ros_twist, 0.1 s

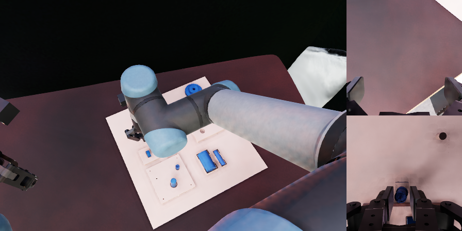R 469 6 41, 1 0 -100, 25 -97 0, 20. L 331 254 319, 3 -3 -100, -64 -77 0, 85. Camera 143 4 759, 46 -11 -88, -22 -98 0

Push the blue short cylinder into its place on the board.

right_twist: {linear: {x: 0.002, y: 0.002, z: 0.060}, angular: {x: 0.00, y: 0.00, z: 0.00}}
right_gripper: {position: 0.025}
left_twist: {linear: {x: 0.000, y: 0.000, z: 0.000}, angular: {x: 0.00, y: 0.00, z: 0.00}}
left_gripper: {position: 0.085}
